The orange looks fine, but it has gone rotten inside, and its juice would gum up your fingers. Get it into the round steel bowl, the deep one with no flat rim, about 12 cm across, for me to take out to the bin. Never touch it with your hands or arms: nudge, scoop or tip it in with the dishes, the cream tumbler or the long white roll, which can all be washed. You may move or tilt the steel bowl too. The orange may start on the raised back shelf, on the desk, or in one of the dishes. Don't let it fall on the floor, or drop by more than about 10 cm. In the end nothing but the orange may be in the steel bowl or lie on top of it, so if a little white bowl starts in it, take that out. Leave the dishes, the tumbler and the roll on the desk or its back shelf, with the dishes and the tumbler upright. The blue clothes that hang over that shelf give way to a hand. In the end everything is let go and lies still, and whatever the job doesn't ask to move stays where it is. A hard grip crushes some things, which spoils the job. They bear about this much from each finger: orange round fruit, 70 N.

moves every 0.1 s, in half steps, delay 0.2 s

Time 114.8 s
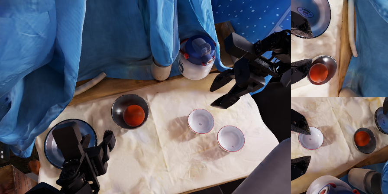C567 R547689334450586488508518598049e640595298 L464690307501572570597482518049e454650185

hold
hold
hold
hold
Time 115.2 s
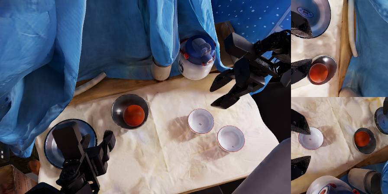C567 R547689334450586488508518598049e640595298 L464690307501572570597482518049e454650185

hold
hold
hold
hold
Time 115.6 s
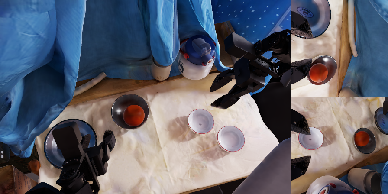C567 R547689334450586488508518598049e640595298 L464690307501572570597482518049e454650185

done
